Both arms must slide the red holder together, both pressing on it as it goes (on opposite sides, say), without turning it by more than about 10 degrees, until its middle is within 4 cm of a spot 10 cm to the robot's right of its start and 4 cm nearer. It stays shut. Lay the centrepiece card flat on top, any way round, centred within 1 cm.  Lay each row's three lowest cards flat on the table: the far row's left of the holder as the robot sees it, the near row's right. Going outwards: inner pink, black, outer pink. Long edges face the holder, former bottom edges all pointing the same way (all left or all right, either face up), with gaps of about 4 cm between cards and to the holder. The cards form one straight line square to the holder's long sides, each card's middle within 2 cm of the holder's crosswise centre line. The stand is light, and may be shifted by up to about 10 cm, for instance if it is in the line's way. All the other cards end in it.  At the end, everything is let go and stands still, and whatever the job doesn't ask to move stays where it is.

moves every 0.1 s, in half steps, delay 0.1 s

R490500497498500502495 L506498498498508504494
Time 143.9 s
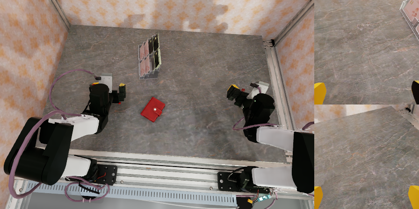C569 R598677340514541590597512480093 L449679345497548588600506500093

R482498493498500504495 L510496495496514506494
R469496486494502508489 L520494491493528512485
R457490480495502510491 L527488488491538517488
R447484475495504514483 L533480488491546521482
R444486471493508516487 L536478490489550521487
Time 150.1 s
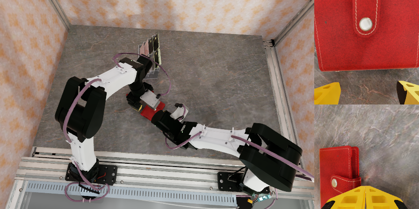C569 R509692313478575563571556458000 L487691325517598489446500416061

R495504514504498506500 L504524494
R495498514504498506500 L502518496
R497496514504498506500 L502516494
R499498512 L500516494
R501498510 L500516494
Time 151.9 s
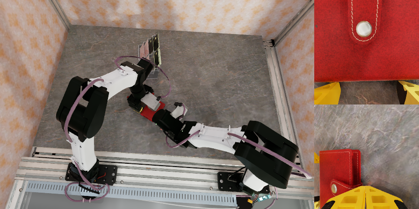C569 R508693315476573564570558459000 L487694324517598489447500415061

R486494509 L510498493
R488488509 L510498495
R492488508 L514498495
R504488506500498502500 L526498493502498500500
R514488503 L536498490
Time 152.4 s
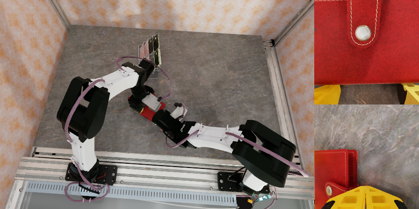C569 R508694315476574563571557459000 L488695324516598489448499415061

R530488498500496502500 L551496485500496498500
R546488493 L567496480500496494500
R555488489500494502500 L579496478500496492500
R555486487502492502500 L583494479498496492500
R555486485502492504500 L583494481498494492500
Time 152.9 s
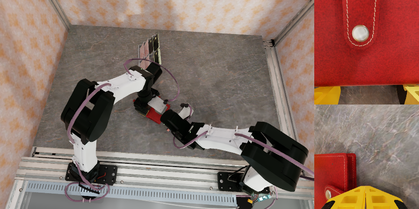C569 R518694313475574563572557460000 L496695320514599491450499413061

R553486485502492504500 L583492483498494492500
R547486485500490504500 L579494484498494494500
R543486488500490504500 L575494486498494494500
R535486488500490504500 L567494488500494494500
R527486488502490504500 L559494489498494494500
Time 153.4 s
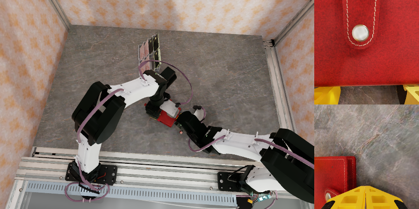C569 R530694311474574562573557462000 L508695317515598491452500412061

R516484491502490504500 L548494493500494494500
R508484494502492504500 L542494498500496494500
R498484496502494504500 L532494500500498494500
R494484496502496506500 L528494504500500494500
R498484494502496506500 L522494507500500494500
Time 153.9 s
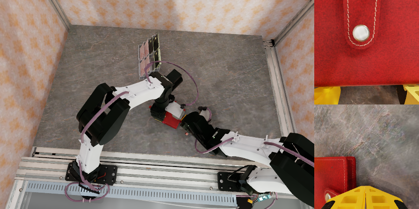C569 R534694310473574561574557463000 L511695315515598491455499411061

R504484492500496506500 L519494509500500494500
R509484489500496506500 L515494509500502494500
R513484489 L511494513
R510482491 L509494514
R508478494 L505494516
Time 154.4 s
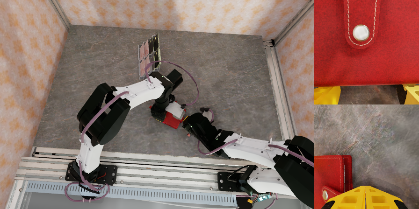C569 R536694308472575560574557464000 L512695315516598490455498411061

R506476494 L501492518
R510476493 L497490520
R513478489 L495490520
R511482489 L495490520
R508488492 L495490520
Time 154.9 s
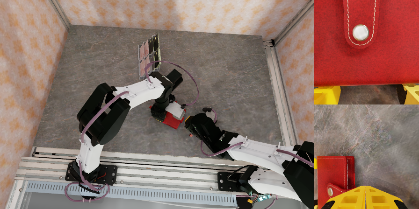C569 R537691307470573561573559465000 L512695315517598490454498411061

R504490494 L495490518
R504492494 L495490518
R504492496 L497490516
R502490496 L501490512
R502492496 L502492506
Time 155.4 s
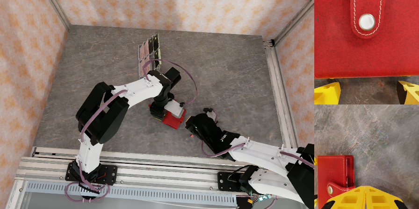C569 R538691307470573561573559465000 L511694317518598491454500411061

R502494496
L498500496
L498502496
hold
hold
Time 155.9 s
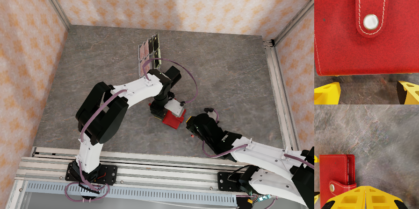C569 R538690306470574561573559465000 L511693317518598491454500411061

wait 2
R500476500 L496480502
R502454500 L492458502
R516422501504500496514 L487422511500490498500
R526398505504502492507 L481390517500484494500
R556394507505502482508 L481392519499468490500
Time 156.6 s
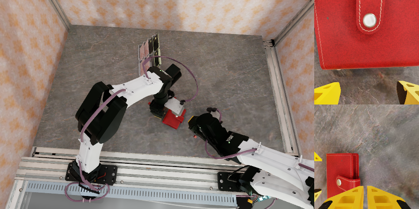C569 R540681306470572562573560466009 L510689319517598489456497410061

R584406503504504470500 L485400517499456486500
R610424498502504458512 L489420511497450486493
R618432496501504452509 L493434510495446484493
R620428497505504450513 L495440514495442484493
R620424497507502450509 L495438518495440482500
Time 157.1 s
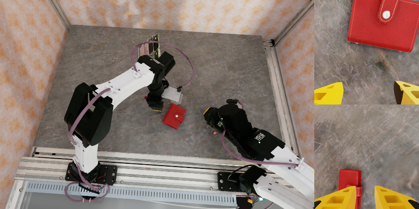C569 R558663307484573567580549466024 L507677322524597492482496402054

R620420497507502452513 L497440518497440482495
R620416499507502452509 L497442518497440480500
R618414500507500452513 L499444520499440480495
R614412500507498452509 L499446520499440480500
R612410500507498452513 L499450524501440480495
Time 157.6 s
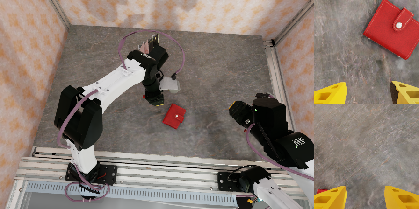C569 R582648307506570571589529464045 L505670325532595496516491402046

R606408502507494454509 L499452526501440480500
R600408503508492458512 L500454528501440480495
R594408505508490460508 L500454530503440478500
R573416508508488466509 L500456530503440478495
R555424511508486469505 L500456532505440478500
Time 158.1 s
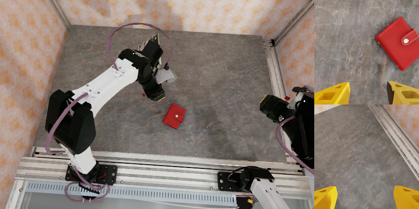C569 R606634306528564572591506459064 L504666328537593504548485414039

R525448515507484480500 L502458534505438478494
R507462516507488488500 L500460536505438478500
R495468518508490494500 L498462536507438480495
R497470518510494497500 L496462540507438480500
R497470518510496497500 L494464542509436481495
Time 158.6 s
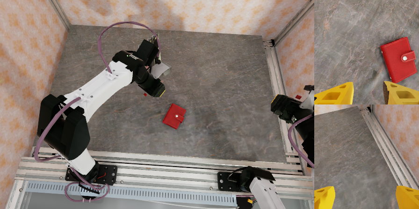C569 R609631305529562573593499464066 L503664331541591512572476436031

R497468516510496499500 L490464545511436481500
R499470516510498499500 L489466547511434483495
R501476514508498500500 L487464547511434483500
R501488510 L489464551513434483495
R500494508 L487464549513434483500
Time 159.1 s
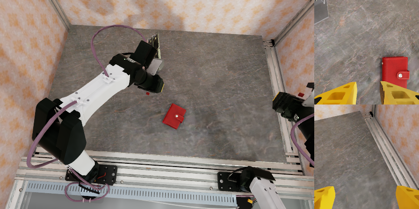C569 R608628307528560575594500465066 L502663335540589521589469465023

R502494504 L487464551513434483495
R502496502 L487462553513434483500
L489458587515440485500
L488456619515444485500
L493456657517458489500
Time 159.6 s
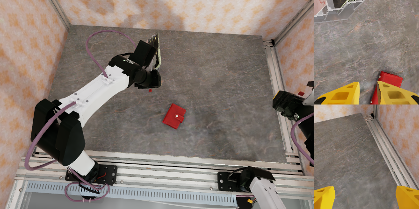C569 R608627307528559576594500466066 L500661342536588531593463497019

L493470671516470493500
L492496645512482497500
L492512613508488500500
L494518580506494502500
L500516566508496502500
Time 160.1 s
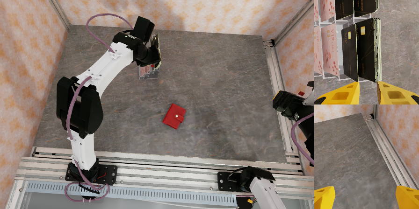C569 R608627307528559576594500466066 L499663369534586538592461508019

L501502546510498499500
L500492532512500499500
L501484524512500499500
L501480524512500499500
L501480524512500499500
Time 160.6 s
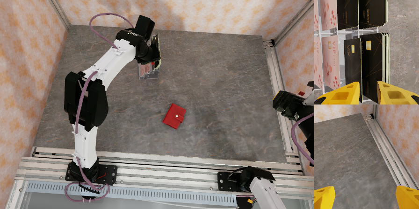C569 R609627307528559576594500466066 L499666372533587537592462509019

L501482522512500497500
L501488520510498499500
L501492518508498500500
L501492516508498500500
L501494514508498500500
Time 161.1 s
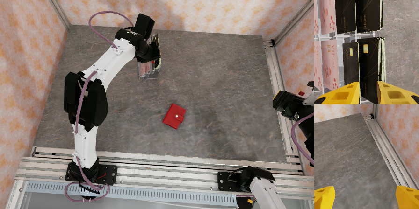C569 R609627307528559576594500466066 L500664373533586539592461507019

L499496510506498500500
L498498506
hold
L496502498
L496504498
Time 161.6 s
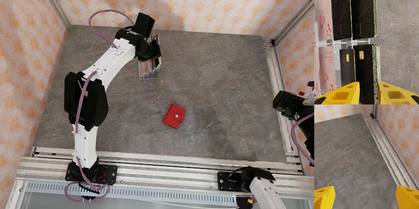C569 R609627307528559576594500466066 L500663375534584542591460506019

L498504498
L498502496
L498504496
L498504496
L500504496
L500502496
L494516498496500502500
L488528501494500502500
L488530501494500502500
L490538501492502504500
L494542498492504504500
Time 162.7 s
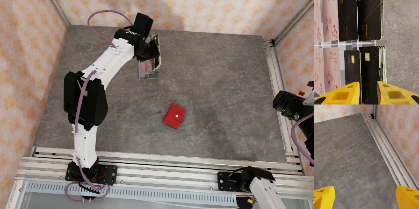C569 R609627307528559576594500466066 L498665375533585542592461508019

L498542498492504504500
L498532496494504504500
L498530498494502502500
L498530496494502502500
L498536496492502502500
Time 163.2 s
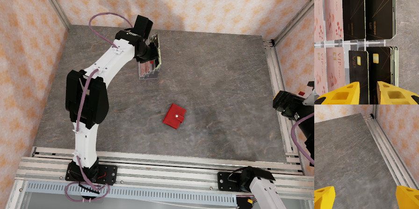C569 R609627307528559576594500466066 L498668376532586540592462508019

L498532496492502502500
L498528496494502502500
L498524496494504502500
L500518496
L500518496
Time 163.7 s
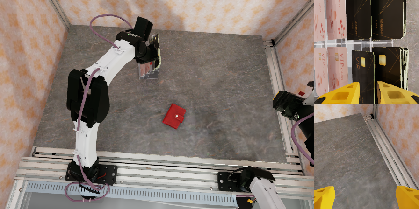C569 R609627307528559576594500466066 L497671376531587538593463509019

L500516496
L502514496
L502514496
L502510496
L502506496
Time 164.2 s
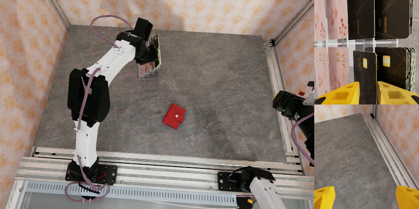C569 R609627307528559576594500466066 L497673376530588537593464509019

L502500496
L504498496
L504498496
L504498496
L504498498
L504496498
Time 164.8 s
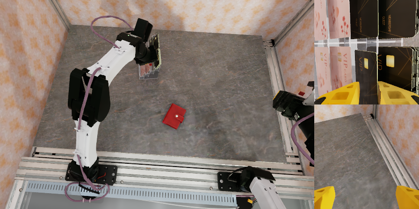C569 R609627307528559576594500466066 L496673375530588536593465509019

L504496500
L504496500
L504496502
L502496502
L502496502
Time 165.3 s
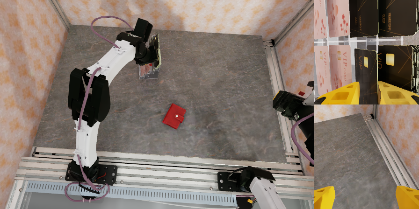C569 R609627307528559576594500466066 L497673375531588536593464509019

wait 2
L498494500
L494492500502498500500
L488490499502498500494
L482488499504498500494
L474488497502500500494
L470488498
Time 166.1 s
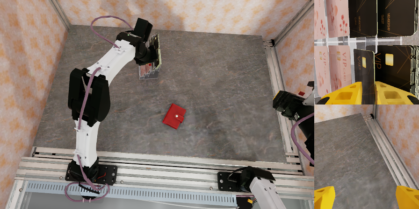C569 R609627307528559576594500466066 L496673375531588535593464508012

L470490494502498502495
L471492492
L481490489502500502492
L487480491504500500495
L490474495
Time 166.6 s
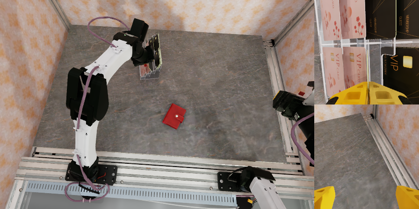C569 R609627307528559576594500466066 L493675375530589534593465509001

L488472495
L486458493508498498500
L482444493510498497500
L473416491516496495500
L466388492522496493500
L471402490520496493500
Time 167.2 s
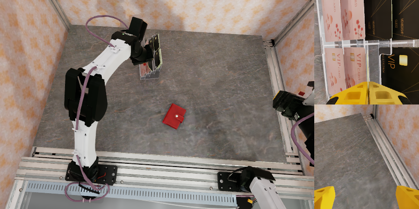C569 R609627307528559576594500466066 L491669375532587537592463508001

L479428491514498495500
L487464489508498498500
L491486488
L491486488
L492482492
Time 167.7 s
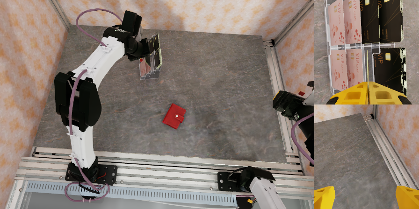C569 R609627307528559576594500466066 L490663375533585541592461508001

L494476496506500500500
L496472502508500498500
L496478504506500498500
L496490504
hold
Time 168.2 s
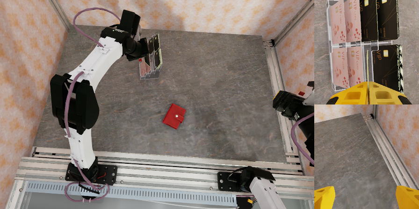C569 R609627307528559576594500466066 L489659374533584543591460507001

L502506502
L504506502
L502506502
L502506500
L502506500
L502506500
L502506500
L502506500
L502506500
L500502470498504498500
L501496440496510494500
L504486396495520490500
L513454375501526484500
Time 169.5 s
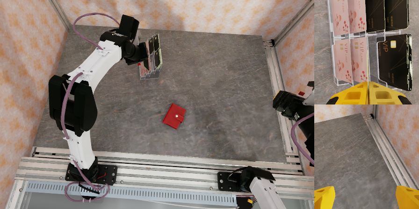C569 R609627307528559576594500466066 L487665366535586537591460507000

L537446370505530478500
L557454373505530476500
L592480381501532478500
L612502388497530480500
L623512403497526482500
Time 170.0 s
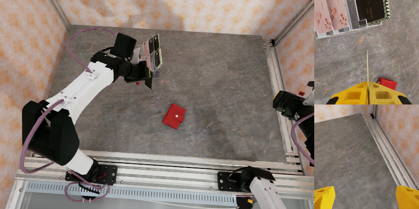C569 R609627307528559576594500466066 L497660340550582528586450490000

L623514413497520482500
L624510421497516480500
L626508425497512480500
L626510427497512480500
L626518427495512482500
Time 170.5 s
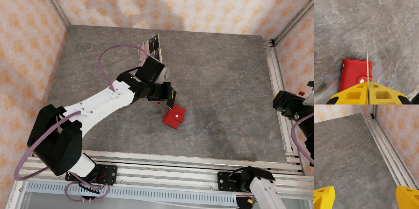C569 R609627307528559576594500466066 L522664322562577517578442477000

L624532429493510484500
L622546427491510488500
L620548427491510488500
L620542429491510488500
L625536433493510486500
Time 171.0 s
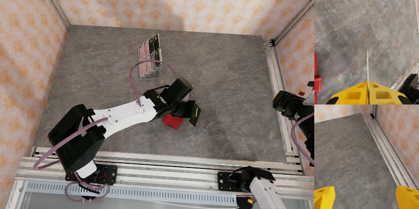C569 R609627307528559576594500466066 L545672304569572504570435470000

L631524437495510484500
L625524449499508482500
L612532458501506484500
L577544480501500488500
L550550495502496492500
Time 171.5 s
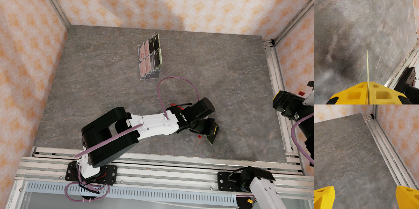C569 R609627307528559576594500466066 L564683291572569494563430466000

L532530508502494492500
L525510511504494494500
L518504507504494496500
L514506505502494498500
L512508503
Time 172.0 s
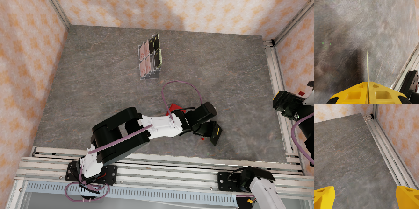C569 R609627307528559576594500466066 L566685292575566495561428466000

L510510503
L508510502
L506508500
L506500500
L506494502
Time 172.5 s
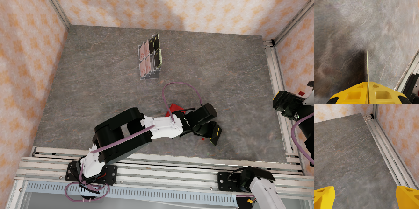C569 R609627307528559576594500466066 L567687292574567497563429468000

L506492502
L504492502
L504494502
hold
hold
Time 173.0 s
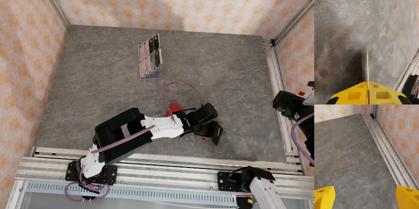C569 R609627307528559576594500466066 L568686292575566498562429467000

hold
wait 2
L498502498500502500514
L498502498500502500510
L498502498500502500506
hold
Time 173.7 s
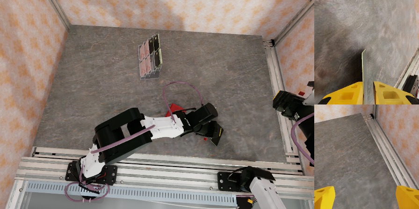C569 R609627307528559576594500466066 L568686292575566498562429467010

hold
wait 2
L494498500500502500506
L488492505500500500506
L477480511
L465466516
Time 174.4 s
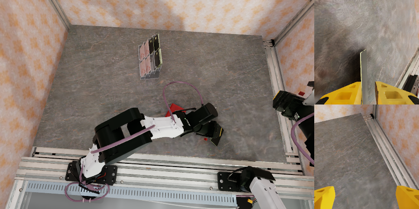C569 R609627307528559576594500466066 L568686292575566498562429467015

L465440514
L463412512
L453384519498498504500
L445368525500494506500
L419384549503486516500
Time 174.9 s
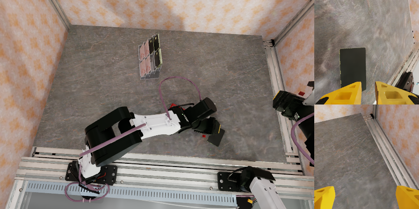C569 R609627307528559576594500466066 L563675295574567498563430467015

L390410568505478524500
L364444580506472534500
L352464584508468540500
L350470582508466542500
L350464580510466540500
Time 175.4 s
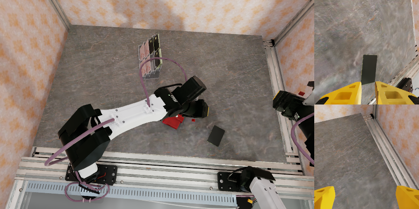C569 R609627307528559576594500466066 L544665311563577511577441476015

L350460580512466539500
L348458580514466539500
L346462579514468539500
L344466575512468541500
L344468575512466541500
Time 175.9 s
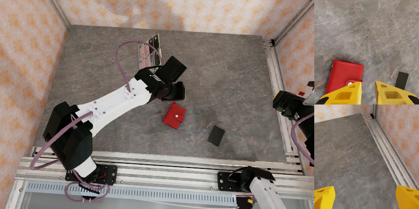C569 R609627307528559576594500466066 L520661328542587527591459490015

L344470573512466541500
L358476584510470538505
L371484595508474536505
L402496614504482530500
L426520620499488526500
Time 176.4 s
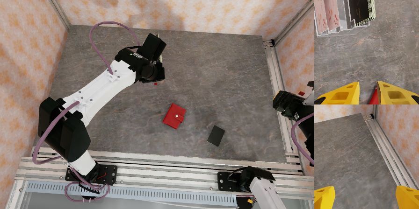C569 R609627307528559576594500466066 L499656350522589541596474504019

L448540607493494520500
L459546594493496516500
L466546570493498512500
L471546552493498510500
L474546533492498508500
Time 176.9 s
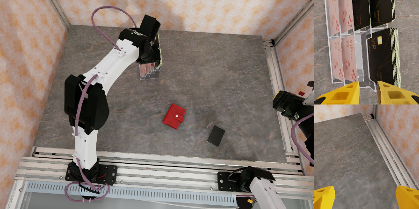C569 R609627307528559576594500466066 L496665372516590541598480506019

L477542527494498508500
L477526515494498506500
L478510509496496504500
L478498507
L478496503
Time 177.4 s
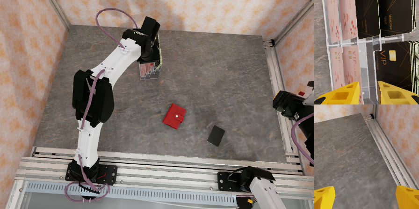C569 R609627307528559576594500466066 L495670375514591540598482506019

L478498501498496504500
L478500501496496504500
L482500499
L486502497
L492508492
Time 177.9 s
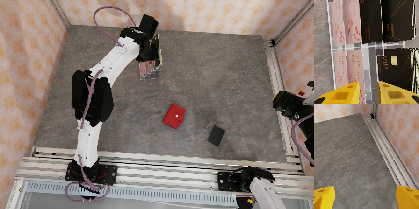C569 R609627307528559576594500466066 L493669376514590540598482507019

L495508490
L498506494
L498506496
L500504498
hold
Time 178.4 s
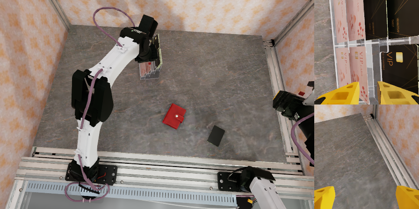C569 R609627307528559576594500466066 L493670375513591538598483507019

hold
L502518500498496502500
L502532500496494502500
L502532500496494502500
L502532500496494502500
L502528500496494502500
L504526500496496500500
